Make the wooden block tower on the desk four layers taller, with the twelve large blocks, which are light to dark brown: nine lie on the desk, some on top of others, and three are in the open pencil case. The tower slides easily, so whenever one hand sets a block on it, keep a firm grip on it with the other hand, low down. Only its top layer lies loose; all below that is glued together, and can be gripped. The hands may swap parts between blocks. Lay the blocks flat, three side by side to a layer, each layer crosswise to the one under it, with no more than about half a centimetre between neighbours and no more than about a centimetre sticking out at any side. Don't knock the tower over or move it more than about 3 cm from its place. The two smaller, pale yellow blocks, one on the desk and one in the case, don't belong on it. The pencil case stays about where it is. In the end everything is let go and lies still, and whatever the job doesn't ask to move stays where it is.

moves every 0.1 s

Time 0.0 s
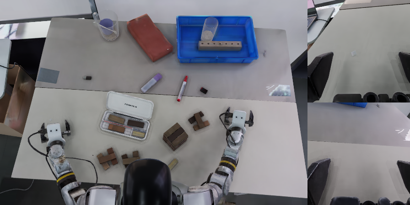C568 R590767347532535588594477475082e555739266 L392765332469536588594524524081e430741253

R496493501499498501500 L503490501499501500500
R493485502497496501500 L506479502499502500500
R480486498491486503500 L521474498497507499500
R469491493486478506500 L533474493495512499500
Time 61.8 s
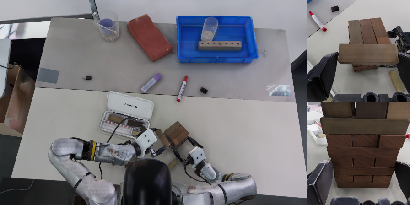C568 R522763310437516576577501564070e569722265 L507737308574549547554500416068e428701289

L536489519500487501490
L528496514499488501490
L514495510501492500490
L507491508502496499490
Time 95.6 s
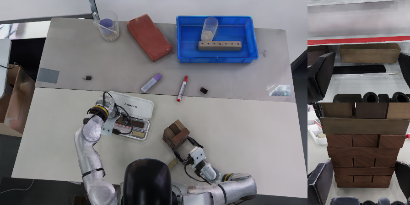C568 R522763310437516576577501564070e569722265 L456770336504599510405501531075e446699299

L499503500
hold
L500501500500500501482
L500501499499500500482
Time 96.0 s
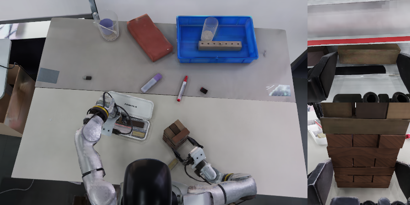C568 R522763310437516576577501564070e569722265 L456770337504599511405501531069e446700299

L500501499499500500488
L500501499499500500488
L499501500500500501488
L500501499
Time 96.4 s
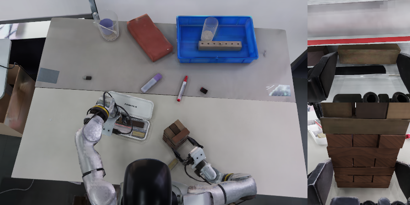C568 R522763310437516576577501564070e569722265 L456770337504599510405501531069e446700299

L501502498
L502493497
L503484497
L508472495501497499490
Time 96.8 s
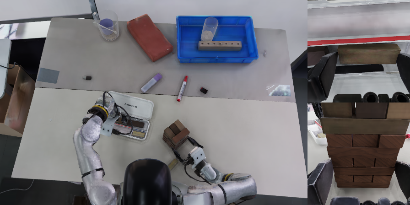C568 R522763310437516576577501564070e569722265 L456767336502599511405498531069e445697299

L515463496503494497490
L523463492503491496490
L529467490503490496490
L538467488504487496490
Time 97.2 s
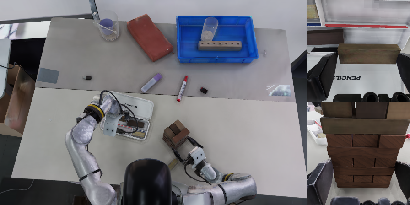C568 R522763310437516576577501564070e569722265 L461756334500599516402496520069e442690297

L545465487505483496490
L552466484504479496490e505486498
L554468482502476497490e513488501
L559468482500474496490
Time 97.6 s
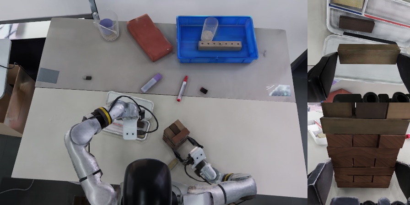C568 R522763310437516576577501564070e569722265 L474746330495598521400495500069e443685296

L562466483498472496490
L563470483494469495490
L565471483492466493490
L563475485489465490490
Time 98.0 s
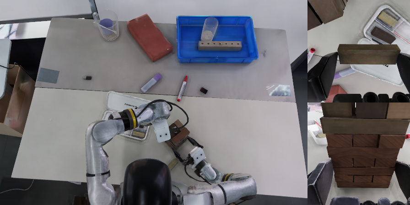C568 R522763310437516576577501564070e569722265 L499737323490599514407495464069e462682298

L561479486488466488490
L548490486489473489490
L536497486492480490490
L518498491496489493490
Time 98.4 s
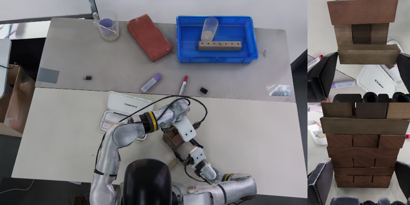C568 R522763310437516576577501564070e569722265 L514735318496600501421497439069e475684296

L509497496498495495490e504495497
L504496499499498497490
L503497500
L503497501
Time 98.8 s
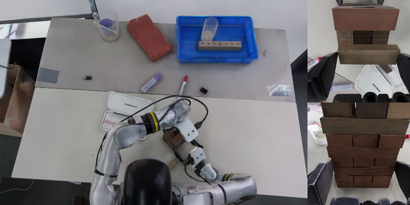C568 R522763310437516576577501564070e569722265 L515735317497600499423497437069e476683295

L503496501
L502497500
L502497500
L501498500
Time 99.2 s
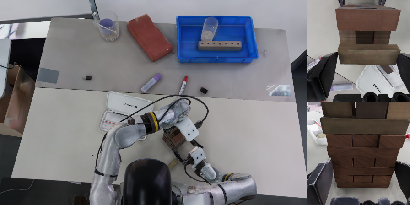C568 R522763310437516576577501564070e569722265 L515734317499600499423498436069e476683295

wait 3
L502502499
L504505497
L506508496500501500490
L506509495
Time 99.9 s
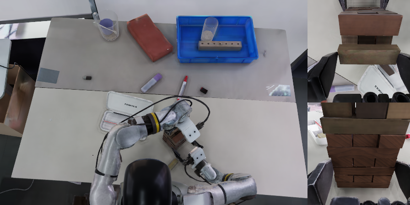C568 R522763310437516576577501564070e569722265 L517735316499600500422499437069e476683295

L505509495
L503509496
L501508496
L500506497e503497497
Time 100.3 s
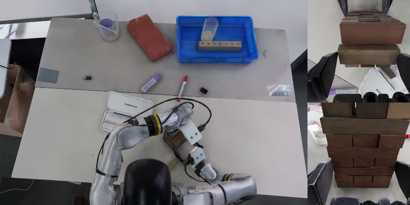C568 R522763310437516576577501564070e569722265 L518737315500600500422500437069e478684295

L500505497e503496497
L499504499
L499503500
L499502500
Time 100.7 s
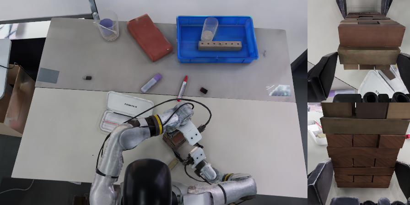C568 R522763310437516576577501564070e569722265 L518738315500600499422499437069e478683294

L499502500500500501514
L499501500500500501512
L499501500500500500509
hold
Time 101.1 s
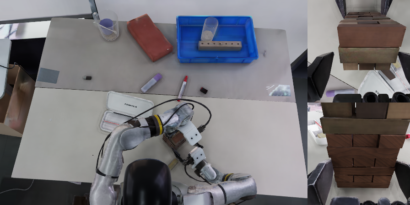C568 R522763310437516576577501564070e569722265 L518738315499600499422499437080e478683294

L500493499
L500485499
L491482504501504501500
L482484510502508501500
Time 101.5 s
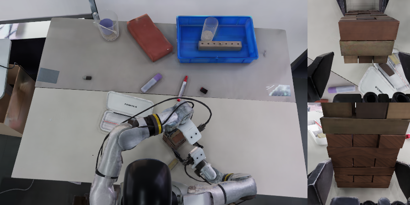C568 R522763310437516576577501564070e569722265 L518735315499600500421499438080e478681294

L462497519505516503500
L448510525507522505500e461494507
L442524524507528505500e458501508
L444532519506531505500
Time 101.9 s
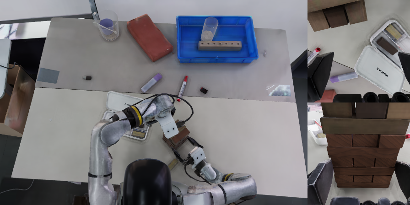C568 R522763310437516576577501564070e569722265 L499737324497600507409501458080e463680297

L448537514504533504500
L453537511504534503500
L460537509502534502500
L464536507501534502500
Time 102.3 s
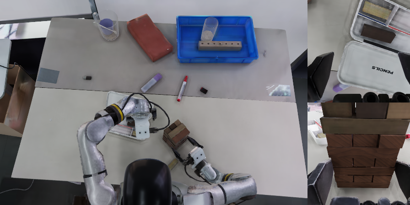C568 R522763310437516576577501564070e569722265 L483750329500599511400501495080e452685298

L473532504500529502500
L478528502500524502500
L488516501500514501500
L494506501501507501500
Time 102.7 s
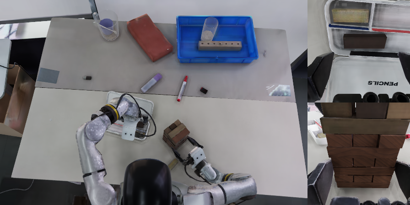C568 R522763310437516576577501564070e569722265 L476759330501599510402500519080e450691299

hold
hold
L502500499
L502500499
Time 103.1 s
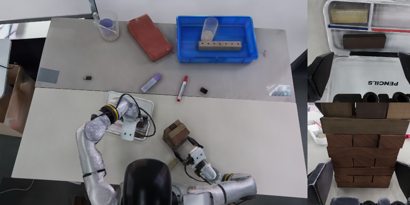C568 R522763310437516576577501564070e569722265 L476759329501599510402499520080e450690299

hold
hold
hold
hold
L500506504500499500495
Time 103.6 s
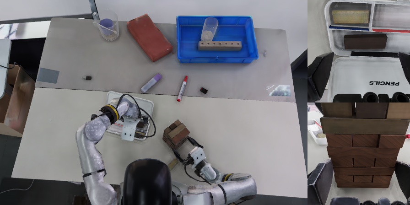C568 R522763310437516576577501564070e569722265 L476759329502599510402499521080e450690299

L501513508500498500495
L500519509
L499521507
L498518504
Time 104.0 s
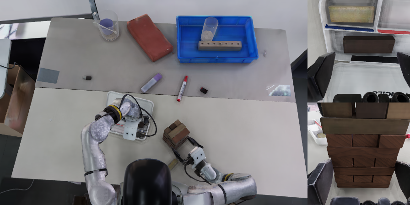C568 R522763310437516576577501564070e569722265 L477765331503599510402501520076e453695301

L498515503
L498512502
L498510502
L498508501
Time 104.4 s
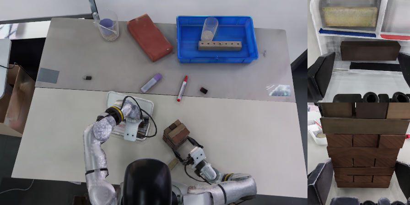C568 R522763310437516576577501564070e569722265 L478769332503599510402501519076e454698301

L498506501
L498504500
L498503500
L498502500500499501481
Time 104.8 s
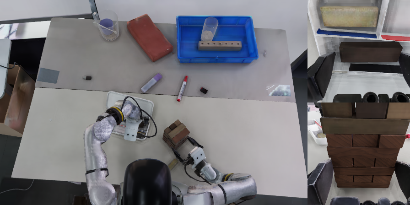C568 R522763310437516576577501564070e569722265 L478770332503599511402500519073e454699301

L499502499499499501481
L499502498499499501488
L499503498499500501488
L501495496499500500488
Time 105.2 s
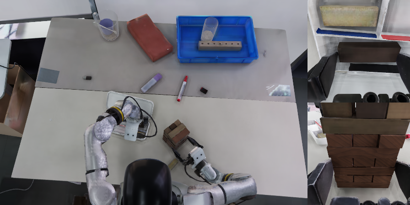C568 R522763310437516576577501564070e569722265 L478770332502599511402500519070e454699301

L501488495
L506471496501495500490
L512457500504490499490
L524453498506482498490
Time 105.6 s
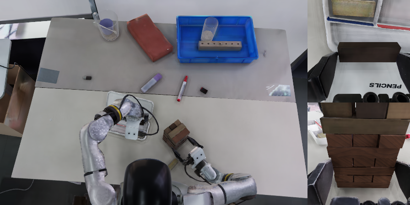C568 R522763310437516576577501564070e569722265 L478759332499599515401497511070e452692300

L532456494506478497490
L538460491504473498490e510483497
L540461490502470498490e519487498
L546462488499468497490
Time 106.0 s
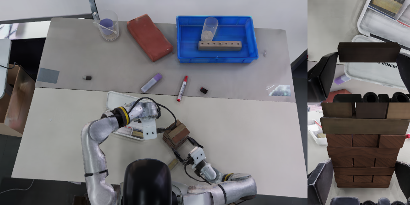C568 R522763310437516576577501564070e569722265 L491746330494598520402497481070e457686299

L548461488497467497490
L548465488493467495490
L546466490491467492490
L536479488491474492490
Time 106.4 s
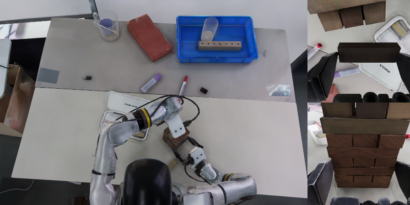C568 R522763310437516576577501564070e569722265 L507736325491599511415498448070e471684297

L527491486493481492490
L514497490496490495490
L507497495499495497490
L503497498
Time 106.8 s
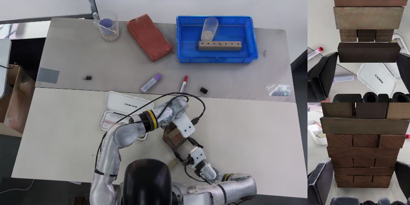C568 R522763310437516576577501564070e569722265 L512735322494600505422498437070e475684296

L502497499
L502496500
L502496500
L501497500
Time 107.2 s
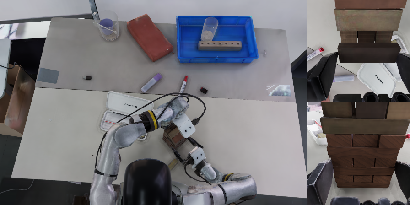C568 R522763310437516576577501564070e569722265 L512735322494600505422499437070e475684296

hold
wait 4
L502503499
L503506497
L504508495
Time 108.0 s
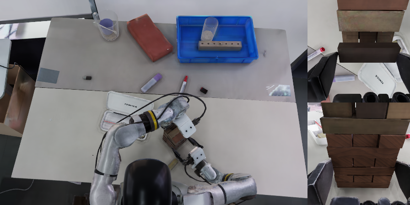C568 R522763310437516576577501564070e569722265 L513735322495600506422500437070e475684296

L504510494
L504510494
L503509496
L501507497e505498497
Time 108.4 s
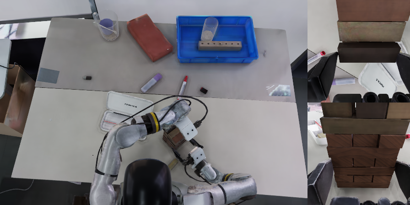C568 R522763310437516576577501564070e569722265 L514737320495600506422500437070e476684296

L500506498e505496497
L499505498
L499505498
L500503499
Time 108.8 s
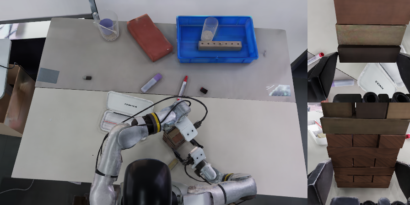C568 R522763310437516576577501564070e569722265 L514738320495600505423499437070e477683295

hold
L500501500500501501514
L499501501500500501512
L500500501500500500509
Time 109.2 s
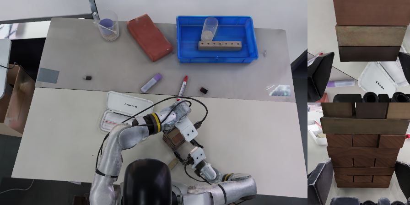C568 R522763310437516576577501564070e569722265 L514738320495600505422499437079e477683295

L500500501
L500494500
L500488500
L498482503499500499500
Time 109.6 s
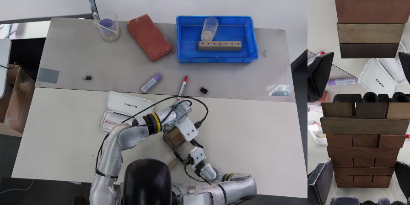C568 R522763310437516576577501564070e569722265 L514736320494600506422499437080e477683295

L496480506498500498500e500492496
R500500500500500500514 L492479511497500497500e497493498
R500500500500500500513 L487478514496500497500
R501500499500500499509 L486480515495499497500
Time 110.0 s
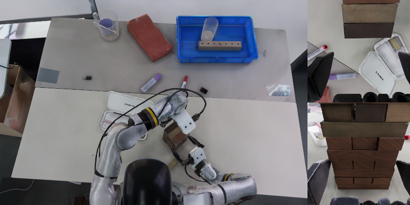C568 R522762310437515576577502564080e569721265 L511728324497600502422499438080e476680294

R501501499 L487482513496499497500
R505499494 L492487508497499497500
R508498490 L496490504498500498500
R511496486 L499494501
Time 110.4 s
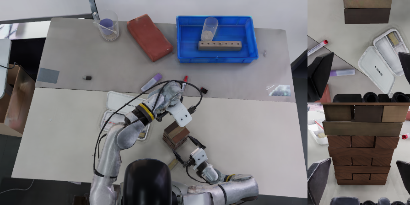C568 R524762308437516576577500564080e570720264 L509724326500600499422500437080e476681294

R511495484 L501496499
R513493481 L502499498
R515491479
R510493485
